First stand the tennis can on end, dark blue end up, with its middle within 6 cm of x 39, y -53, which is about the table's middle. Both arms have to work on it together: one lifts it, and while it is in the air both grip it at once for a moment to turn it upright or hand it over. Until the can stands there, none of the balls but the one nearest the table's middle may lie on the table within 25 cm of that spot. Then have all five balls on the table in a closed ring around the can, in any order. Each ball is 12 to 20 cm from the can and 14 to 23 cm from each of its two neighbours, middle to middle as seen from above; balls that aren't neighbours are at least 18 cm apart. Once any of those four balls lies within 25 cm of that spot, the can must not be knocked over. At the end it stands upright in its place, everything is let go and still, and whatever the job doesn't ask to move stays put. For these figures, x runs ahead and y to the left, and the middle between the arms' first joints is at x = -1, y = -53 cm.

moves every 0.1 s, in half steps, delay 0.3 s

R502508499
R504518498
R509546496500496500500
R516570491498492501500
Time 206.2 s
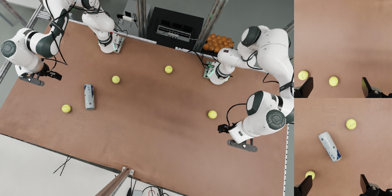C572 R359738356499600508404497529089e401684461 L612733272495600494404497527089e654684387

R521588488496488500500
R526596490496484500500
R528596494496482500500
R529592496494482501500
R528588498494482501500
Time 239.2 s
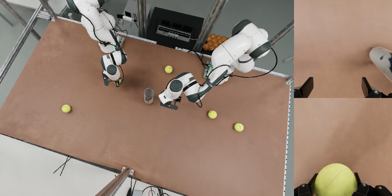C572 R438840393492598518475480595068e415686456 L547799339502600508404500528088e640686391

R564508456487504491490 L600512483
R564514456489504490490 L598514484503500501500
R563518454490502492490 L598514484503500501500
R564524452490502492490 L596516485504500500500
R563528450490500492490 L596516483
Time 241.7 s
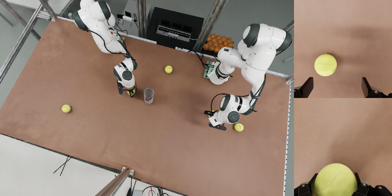C572 R467847370498600501476499597068e422697437 L630823316502597523403496525088e656683389

R511534491 L535530486500504496500
R511532491 L527528488499504494500
R511532491 L524528489499504494500
R508532490 L522528490499504494500
R508532490 L522526490500506496500
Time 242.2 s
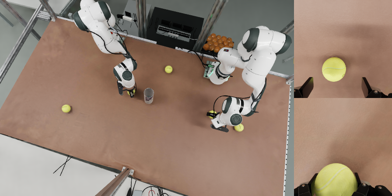C572 R467848370498600501476499597068e422697436 L635828315503597524403496525088e656684385

R507530490 L525524491500506496500
R506522493 L525524491500504496500
R505512496 L522522490500504496500
R500500500 L500500500500500500500
L500500500
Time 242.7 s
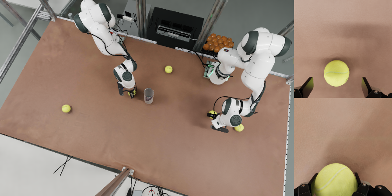C572 R468852369500600500476499597068e423699435 L637832314503597524403496526088e655685382

hold
hold
R500500500500500500521
R500500500500500500521
R500494500500500500521
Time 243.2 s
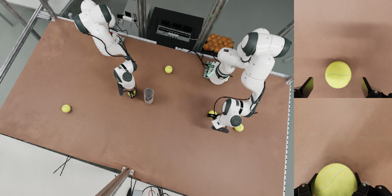C572 R468852369500600500476499597068e423699434 L638833314503597524403497526088e655686381

R500488500500500500516
R500460500
R499434503
R500406509
R498386521
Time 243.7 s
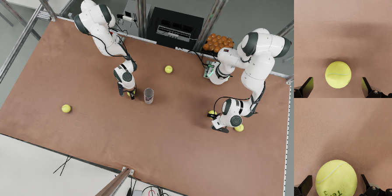C572 R468851368500600500476500597088e423698435 L638833314503597524403497526088e655686381

R503384545
R506394567504496500500
R511422594506494499500
R513446612506492499500
R519468619506492499500
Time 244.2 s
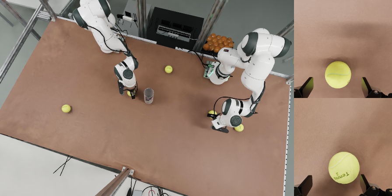C572 R472836367500600498477502597088e422693443 L637833314503597524403497526088e655686381

R522478617506492499500
R536484609504492500500
R545486600503494501500
R556488589
R563490581502496499500
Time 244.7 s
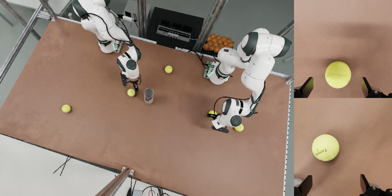C572 R479831383500600500472500596088e423688453 L637833314503597524403497526088e655686381

R566490573
R567492566500496500500
R571496560
R577498553500496500500
R582500546500494500500
